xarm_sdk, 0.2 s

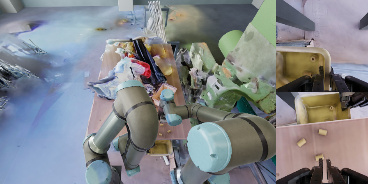R 367 -78 91, 0 0 -100, 11 99 0, 9. L 219 21 -44, 0 -24 -97, 0 97 -24, 12. Camera -118 79 1039, 62 1 -78, 0 -100 -1
right.set_servo_cartesian([367.1, -78.4, 90.6, -179.9, -0.2, 173.4])
right.set_gripper_position(84)
left.set_servo_cartesian([218.7, 20.7, -43.6, -166.3, 0.0, 179.9])
left.set_gripper_position(119)

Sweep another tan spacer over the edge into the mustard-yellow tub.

right.set_servo_cartesian([397.6, -92.8, 111.1, -179.9, -0.2, 171.5])
right.set_gripper_position(89)
left.set_servo_cartesian([218.7, 20.9, -43.7, -166.2, -0.1, 179.9])
left.set_gripper_position(3)
